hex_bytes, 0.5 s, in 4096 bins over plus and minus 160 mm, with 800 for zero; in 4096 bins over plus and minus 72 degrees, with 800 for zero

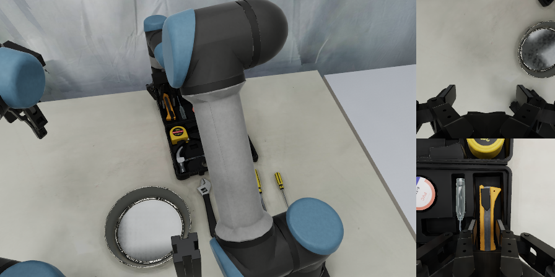R -137 840 803, 5 98 -17, -96 -1 -29, 29. L -391 547 449, 0 100 -3, 87 -1 -49, 85. Camera 883, 0 80 61, 100 -1 0

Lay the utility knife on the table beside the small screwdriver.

7FB8007FE800800800B16800800800800800800005
